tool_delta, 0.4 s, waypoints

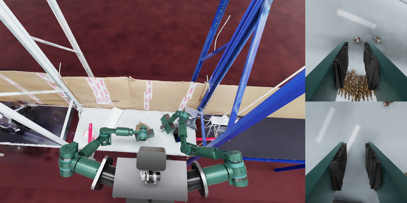R 102 1471 476, -33 93 -13, -39 -1 92, 23. L -50 1447 383, 1 100 0, -96 1 -29, 19. Camera 1517, 1 89 46, 100 -1 0

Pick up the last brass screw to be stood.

R407554462498444473499 L500503503500500499499
